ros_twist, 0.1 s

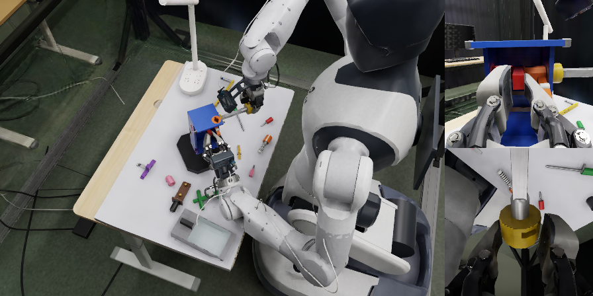R 305 -55 230, 0 0 -100, 70 -71 0, 40. L 395 97 229, 61 -62 49, -71 -70 0, 12. Camera 110 743 1244, 19 -51 -84, -94 -35 0

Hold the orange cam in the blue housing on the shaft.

right_twist: {linear: {x: 0.012, y: 0.011, z: -0.001}, angular: {x: 0.00, y: 0.00, z: 0.00}}
right_gripper: {position: 0.000}
left_twist: {linear: {x: 0.000, y: 0.000, z: 0.000}, angular: {x: 0.00, y: 0.00, z: 0.00}}
left_gripper: {position: 0.000}
